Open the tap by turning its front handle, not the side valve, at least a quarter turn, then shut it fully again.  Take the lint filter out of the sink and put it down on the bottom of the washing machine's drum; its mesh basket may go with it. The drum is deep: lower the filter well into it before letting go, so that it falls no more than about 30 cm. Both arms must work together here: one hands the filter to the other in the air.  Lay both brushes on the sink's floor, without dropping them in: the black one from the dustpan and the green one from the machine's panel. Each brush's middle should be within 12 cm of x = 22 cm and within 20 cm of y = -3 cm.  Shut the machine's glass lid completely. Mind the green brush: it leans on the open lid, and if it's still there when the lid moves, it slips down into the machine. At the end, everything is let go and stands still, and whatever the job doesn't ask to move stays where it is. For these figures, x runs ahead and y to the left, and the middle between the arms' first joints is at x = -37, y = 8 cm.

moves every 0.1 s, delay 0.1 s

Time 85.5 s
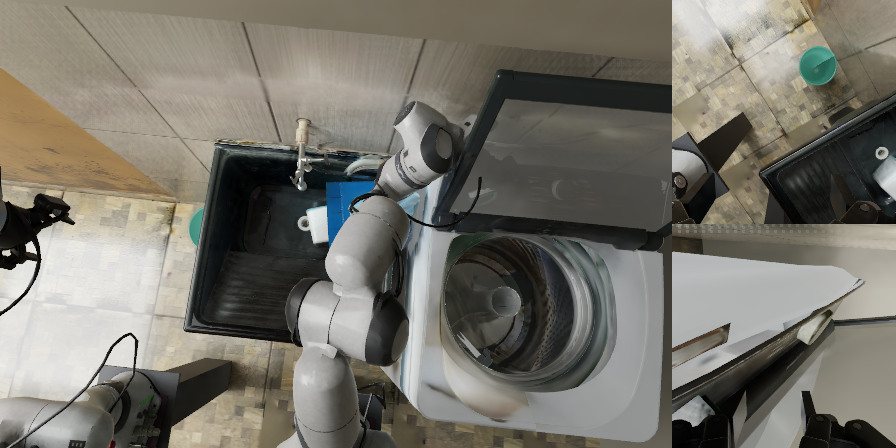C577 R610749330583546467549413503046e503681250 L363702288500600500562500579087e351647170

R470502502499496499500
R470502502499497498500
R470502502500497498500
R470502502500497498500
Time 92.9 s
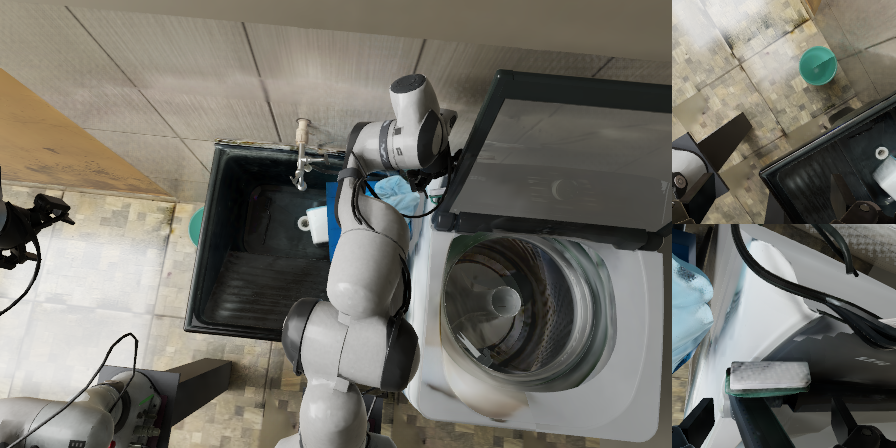C577 R570756329540585465591468528088e505670242 L363702288500600500562499579087e351647170

R504524501501504500500
R505523503502503501500
R505521505503502501500
R504518507504502501500
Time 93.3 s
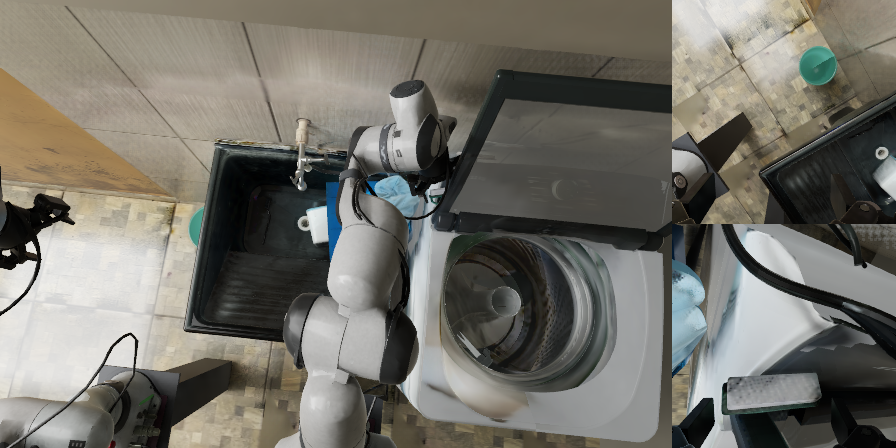C577 R571761327541583462591468527088e506673244 L363702288500600500562499579087e351647170

R502514507504501502500
R501511507504501502500
R500508506504501502500
R499508506504501502500
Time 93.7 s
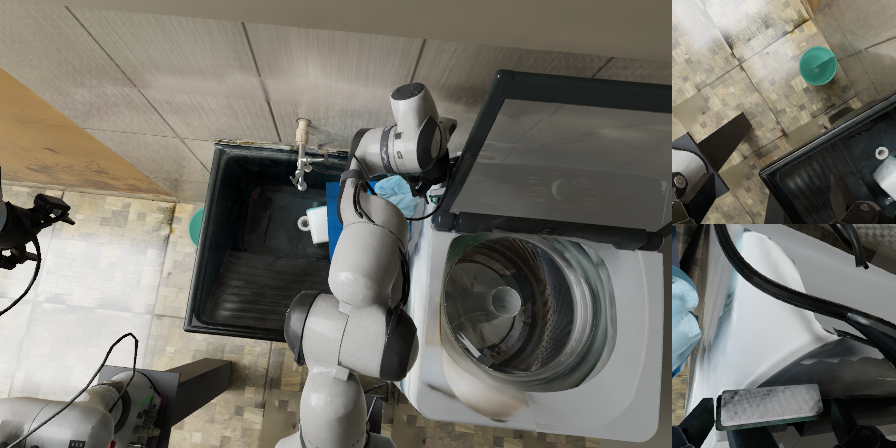C577 R572763327541583462591468527088e506673244 L363702288500600500562499579087e351647170

R499508506504501502460
R499508506504501502460
R499507504503502502460
R499507503503502502460
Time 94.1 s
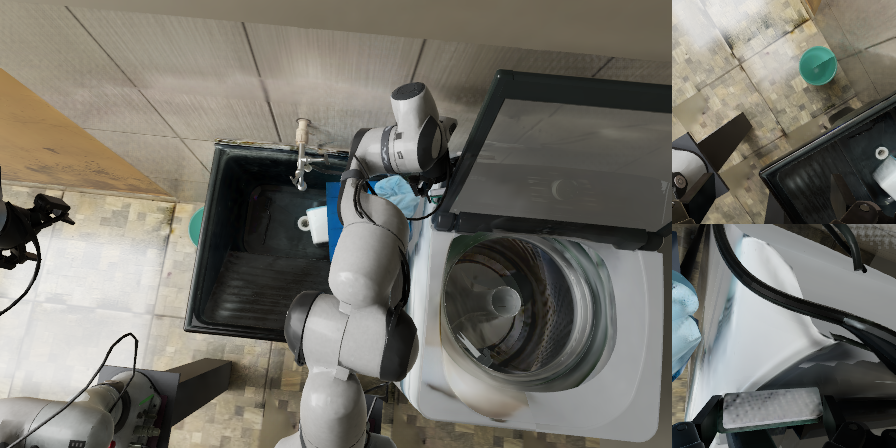C577 R572763328540584463591468526077e506673244 L363702288500600500562499579087e351647170

R499507503502501501460
R499507503502500501460
R499507503
R499507503
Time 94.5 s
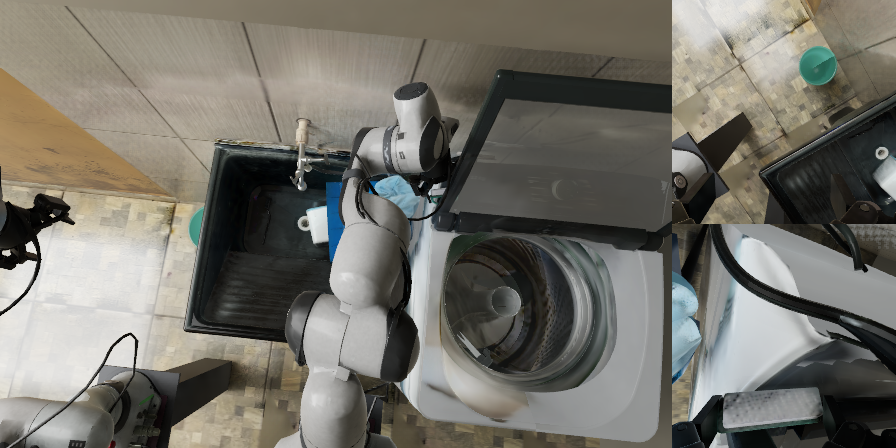C577 R572763328539585464592468525077e506673244 L363702288500600500562499579087e351647170

R499507503
R499507503
R496499503
R493491504
R488483504
R483475504
R472468503
R464462500
R457459496
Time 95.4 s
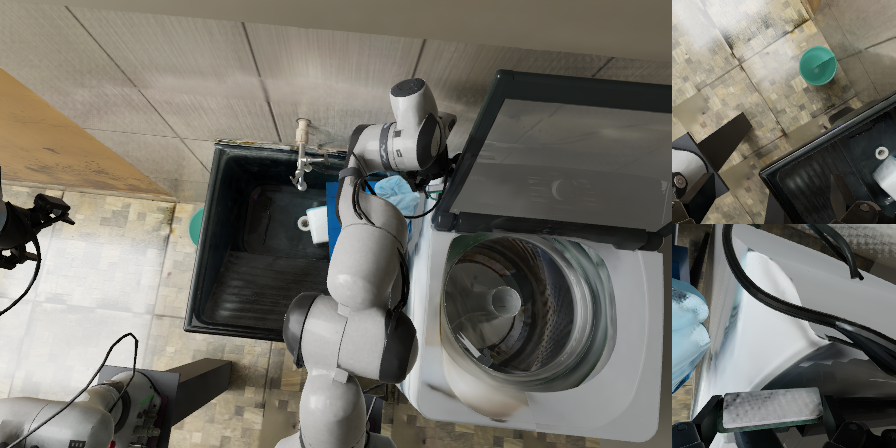C577 R568759331540586467591467524077e504672243 L363702288500600500562499579087e351647170

R455458492
R455458491497501500490
R457459490497501500490
R469468490497501500490
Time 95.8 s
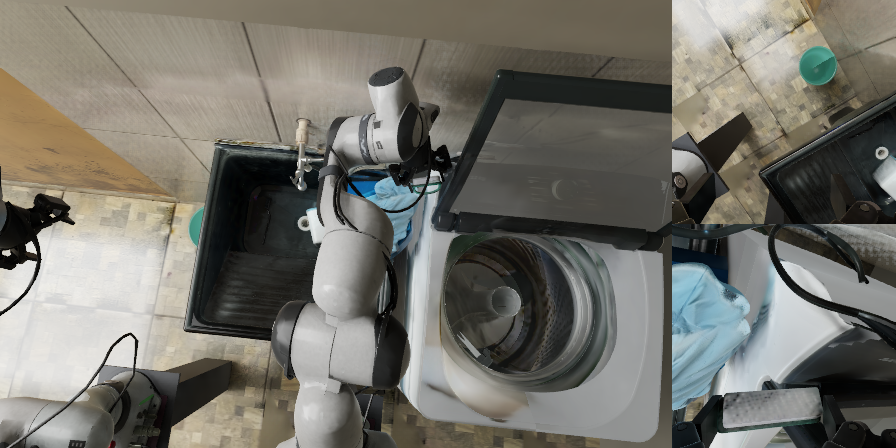C577 R555750332539586467591468525077e501669241 L363702288500600500562499579087e351647170

R482476490497501500490
R492483489497502500490
R497487489497502500490
R497488489497501500490
